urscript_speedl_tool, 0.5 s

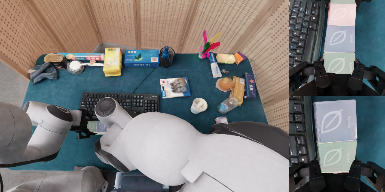R -127 803 156, 0 100 -1, 0 -1 -100, 48. L -263 800 157, 46 89 0, 1 0 -100, 50. Camera 856, -1 92 38, 100 1 0

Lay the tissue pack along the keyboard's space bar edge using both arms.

speedl(in_tool([0.001, 0.001, 0.014, 0.00, 0.00, 0.00]), a=5) # right
rq_move(229) # right
speedl(in_tool([-0.006, 0.000, 0.013, 0.00, 0.00, 0.00]), a=5) # left
rq_move(227) # left
